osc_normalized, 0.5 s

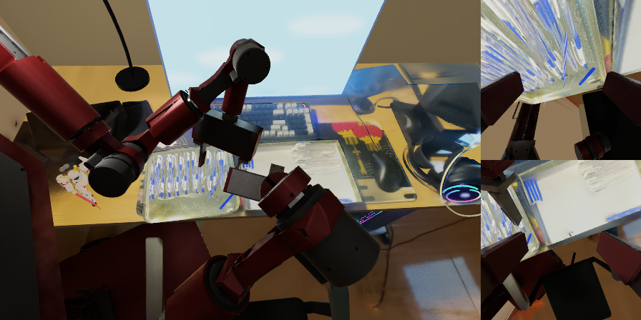R 439 -19 134, 27 28 -92, 72 -69 0, 81. L 378 121 66, -37 -29 -88, 62 -79 0, 92. Camera 274 -154 614, 27 43 -86, 88 -47 4

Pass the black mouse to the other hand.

[0.051, -0.014, 0.021, 0.035, -0.032, -0.011, -0.88, 0.000, 0.000, 0.023, -0.001, -0.002, -0.006, -0.99]
